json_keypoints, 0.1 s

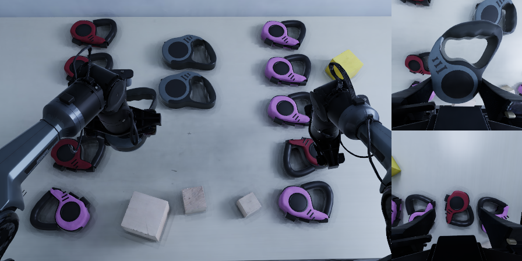R 306 -303 92, 2 -25 -97, -100 -8 0, 99. L 305 140 151, 8 -2 -100, 3 -100 2, 89. Camera 1 5 851, 40 -2 -92, 0 -100 2
{"right": {"points": [303.6, -272.1, 208.3, 365.2, -298.1, 92.3, 246.9, -307.2, 92.2]}, "left": {"points": [295.2, 142.2, 270.8, 306.2, 85.3, 152.4, 302.9, 194.5, 150.0]}}

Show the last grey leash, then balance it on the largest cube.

{"right": {"points": [303.7, -272.1, 208.2, 365.7, -298.1, 92.2, 246.3, -307.2, 92.2]}, "left": {"points": [248.3, 121.9, 295.0, 245.0, 82.2, 176.7, 276.5, 143.1, 175.3]}}
